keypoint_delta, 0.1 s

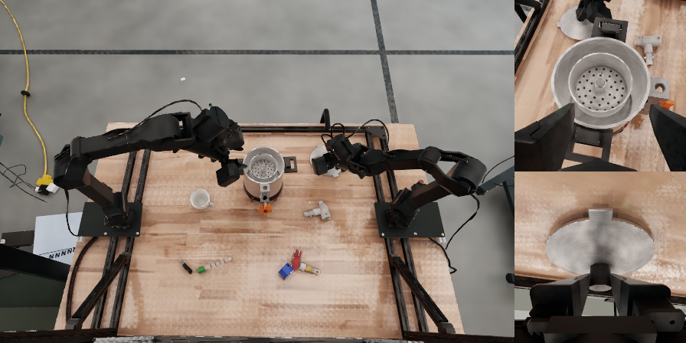R 260 977 550, -22 77 60, -94 0 -35, 24. L -50 740 413, 64 75 15, 21 1 -98, 52. Camera 1017, -1 89 45, 100 1 0

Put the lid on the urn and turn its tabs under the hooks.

R501484499478501490523500507 L491494494508494502501495510
